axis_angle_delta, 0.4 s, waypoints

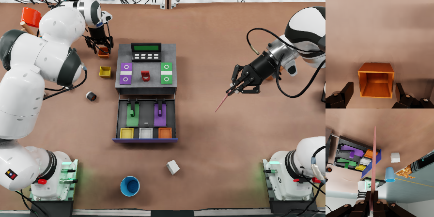R 237 -220 319, -38 68 -63, -87 -50 -1, 7. L 620 365 32, -26 1 -96, -1 -100 -1, 74. Camera -99 22 1033, 36 1 -93, 0 -100 -1

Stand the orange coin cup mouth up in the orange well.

right position: 0.0 0.0 0.0; rotation: 0.08 0.82 0.56 0.1; gripper: 0.0
left position: 0.6 -0.3 -0.4; rotation: -0.90 -0.37 -0.22 0.7; gripper: 7.4
